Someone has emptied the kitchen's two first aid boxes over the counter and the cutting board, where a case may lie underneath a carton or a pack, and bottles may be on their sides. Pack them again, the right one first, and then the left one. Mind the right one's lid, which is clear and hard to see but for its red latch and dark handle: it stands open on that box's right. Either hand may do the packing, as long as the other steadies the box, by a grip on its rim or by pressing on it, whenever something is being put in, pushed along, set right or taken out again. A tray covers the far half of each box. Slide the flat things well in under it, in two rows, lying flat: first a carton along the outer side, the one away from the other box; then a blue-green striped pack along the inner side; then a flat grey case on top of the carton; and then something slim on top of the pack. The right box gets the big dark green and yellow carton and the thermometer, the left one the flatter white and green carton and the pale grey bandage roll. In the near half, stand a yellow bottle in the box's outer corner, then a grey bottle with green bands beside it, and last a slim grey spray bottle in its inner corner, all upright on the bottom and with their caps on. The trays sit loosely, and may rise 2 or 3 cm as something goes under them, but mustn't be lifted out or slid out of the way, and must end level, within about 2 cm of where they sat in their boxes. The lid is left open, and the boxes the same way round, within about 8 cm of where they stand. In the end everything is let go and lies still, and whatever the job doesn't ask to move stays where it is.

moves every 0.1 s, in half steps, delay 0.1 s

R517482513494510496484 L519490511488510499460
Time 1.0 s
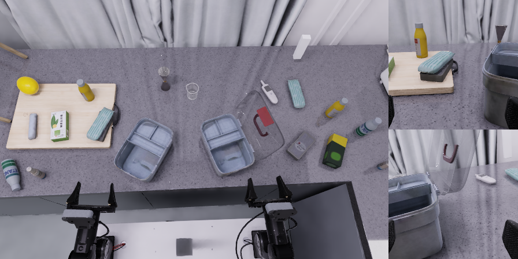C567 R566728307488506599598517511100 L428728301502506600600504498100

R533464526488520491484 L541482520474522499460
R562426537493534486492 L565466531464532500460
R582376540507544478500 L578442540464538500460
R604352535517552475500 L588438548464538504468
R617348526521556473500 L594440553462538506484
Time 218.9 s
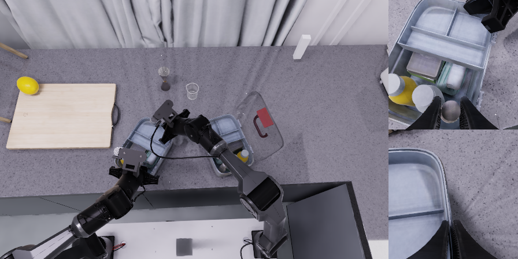C567 R480732355450579535557500582003 L466718315510578562598501482017

R500506498 L504566498502498496490
R500506498 L502556498502494496490
R500506498 L500534500502494496490
R500506498 L502518498
R500506498 L502510496
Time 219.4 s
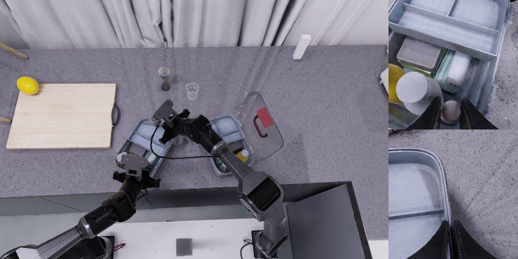C567 R480732355450579535557500582003 L466728315510577564599500484017

R500506498 L500508496
R500506498 L500508496
R500506498 L500506496
R500506498 L500506496
R500506498 L500504496
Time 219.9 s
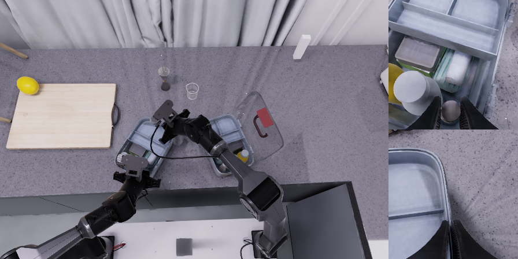C567 R480732355450579535557500582003 L466729315510577564599500484017

R500506498
R500506498
R500506498
R500506498 L500502498500500500514
R500506498 L500502498500500500509
R500506498 L500502500500500500506
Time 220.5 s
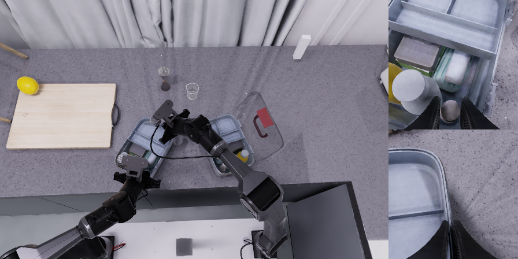C567 R480732355450579535557500582003 L466730315510576564599500484022

R500506498
R500506498
R500506498
R500506498 L498484494496508498500
R500506498 L497470486492516496500
R500506498 L499456484494526494500
R500506498 L501452486498528494500
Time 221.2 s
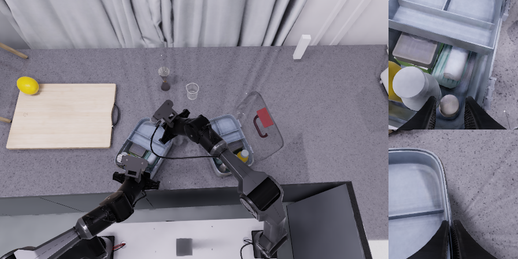C567 R480732355450579535557500582003 L466728313514578561598499479025

R500498500 L505444488506536498500
R502490500500500500498 L510436493514542499500
R502488500500500500520 L494420498522538497540
R500486500500500500520 L480408503528530493540
R504466498500502500514 L437402511531500485531
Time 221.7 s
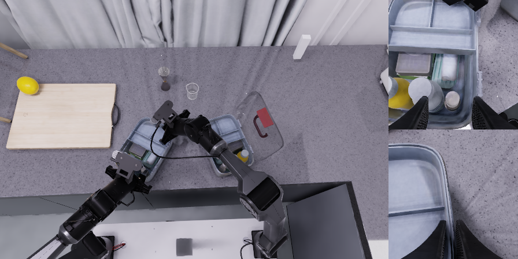C567 R480733354452581533557500582014 L464718312527575560590503457048

R504434500504502506500 L405404517531476480512
R518404491506504506540 L377414520529454477500
R529374485507508510540 L367424521529442477500
R554350469511516515534 L375434518529442481500
R574334456517524517514 L387440516529446485500
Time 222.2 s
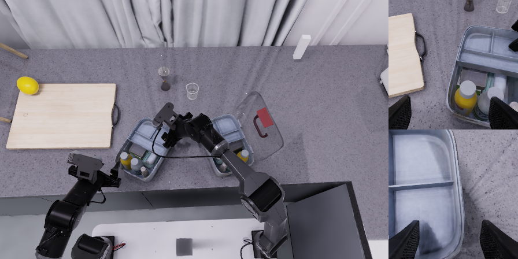C567 R485730349457586526555502584060 L438704315512562577598504481069

R597346445519528519505 L417448516527460489500
R609370437519532519500 L439456515524470491500
R611392435521532521500 L471466515518484493500
R611404435523532523500 L493474514514494493500
R609412439527532527500 L505478514512500493500
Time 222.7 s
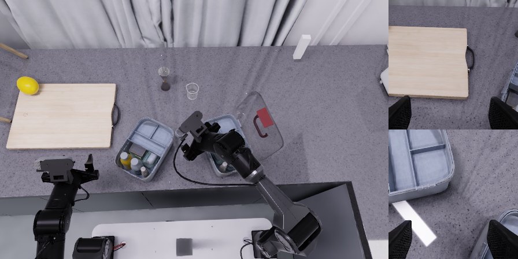C567 R506710332459583537566500575069 L422699315492554583600503508069

R605416443531530530500 L507478514512502493500
R599420449536530532500 L509480514512502493500
R594422453540528534500 L511480513512502493500
R586426460542528534500 L509484510508502494500
R580428466544526534500 L508490506506502494500
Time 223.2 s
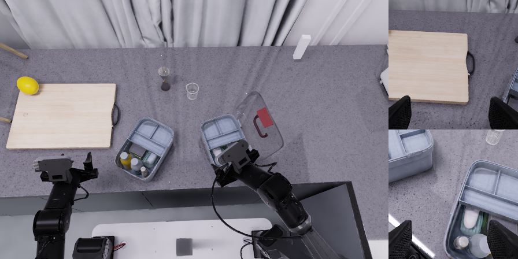C567 R529701314457572555578499563069 L421697316492552585600501509069

R559434481541522530500 L506494504
R542436492537516526500 L502496502
R518442509527512521500
R501450520521506517500
R491454528517506513500
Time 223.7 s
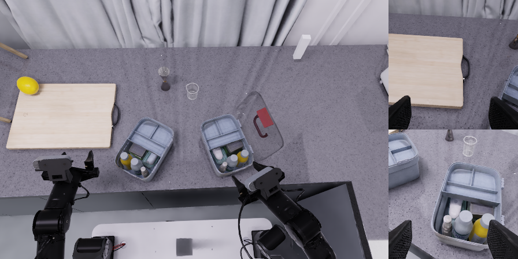C567 R542697305456557569584498554069 L422696317494550587600498508069

R487454529515504513500
R485454529515504513500
R487454529515504513500
R487456525513502511500
R489466521512502509500
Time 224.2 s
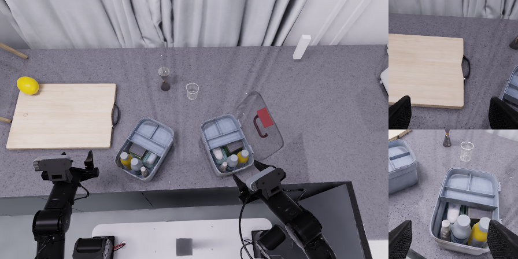C567 R542694307456554572585499553069 L422696317494550587600499508069

R491478514508500504500
R494488506
R496494502
hold
hold
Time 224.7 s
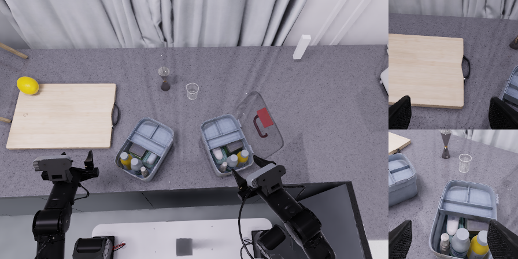C567 R541691309455550574585499552069 L422696317494550587600499508069

hold
hold
hold
hold
hold
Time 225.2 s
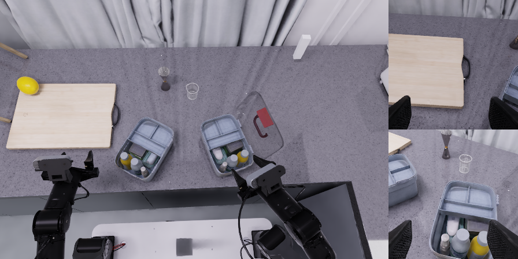C567 R541691309455549574585499553069 L422696317494550587600499508069

hold
hold
hold
hold
hold
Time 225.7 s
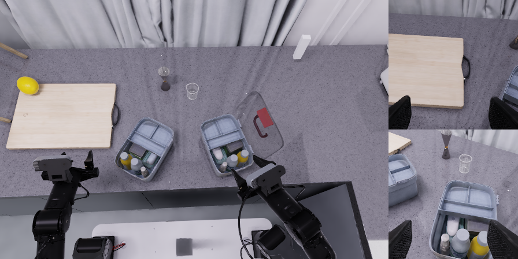C567 R541691309455549574585499553069 L422696317494550587600499508069

hold
hold
hold
